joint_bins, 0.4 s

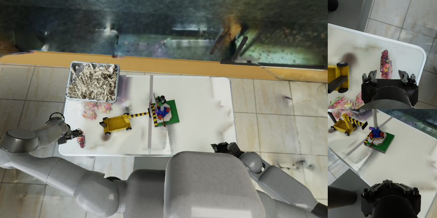R joints 24 -16 -101 139 55 -31 2, 251 -230 241, 36 34 -87, 68 -73 -1, 0. L joints -45 -21 145 -78 55 -24 -2, 276 599 89, 0 0 -100, -30 95 0, 69. Camera 70 47 1388, 32 0 -95, 5 -100 1

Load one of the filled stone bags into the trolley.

128 128 128 128 128 128 128 0 137 126 124 132 126 131 126 198
